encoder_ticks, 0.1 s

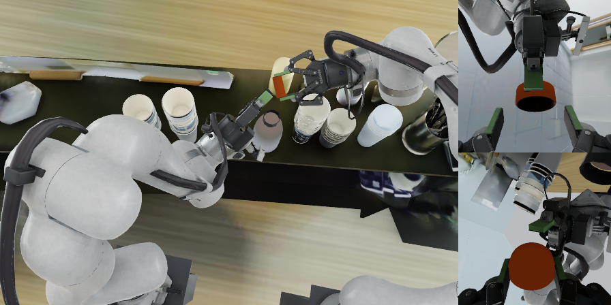R joints -49 41 69 -106 41 110 38, 529 6 671, -34 91 -24, -76 -41 -49, 56. L joints 26 12 -43 -155 -155 80 -67, 512 31 661, 68 -57 47, 55 -2 -83, 79. Camera 56 46 1539, 30 6 -95, 19 -98 0
1486,2510,2831,838,2516,3295,2482,56,2346,2187,1557,281,289,2955,1283,79

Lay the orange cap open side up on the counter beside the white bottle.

1486,2510,2831,838,2516,3295,2482,16,2348,2171,1538,304,276,3006,1275,78
